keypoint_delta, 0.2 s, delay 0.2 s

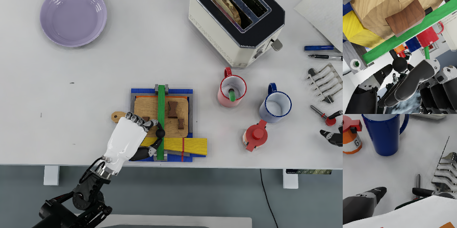R 417 1197 245, -61 67 42, 55 -1 83, 37, tips -51 103 196, -57 160 213, -54 106 159, -75 108 152, -95 111 146. L -28 1172 213, 93 33 14, 6 -52 85, 24, tips 34 114 188, 39 171 196, 42 129 142, 58 138 132, 77 145 123. Camera 1260, 0 97 22, 100 0 0

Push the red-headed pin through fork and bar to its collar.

R522512508495496502507499508t500501500i500499500 L499505500498515478501490518t500499500i500500500r500500500
